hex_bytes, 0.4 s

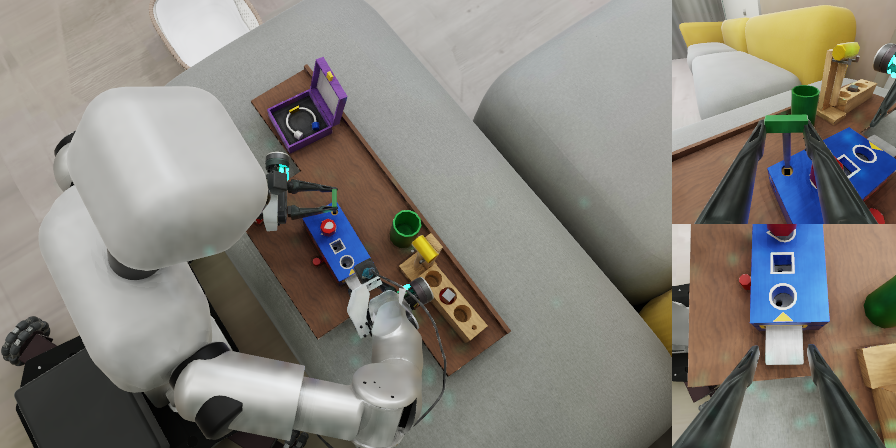R 46 1044 223, -32 74 58, 87 -1 49, 40. L -13 994 362, 100 1 1, 1 0 -100, 31. Camera 1145, 0 95 30, 100 0 0

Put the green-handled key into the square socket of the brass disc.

8008008008008008000007C07FD8027EA7D4818540
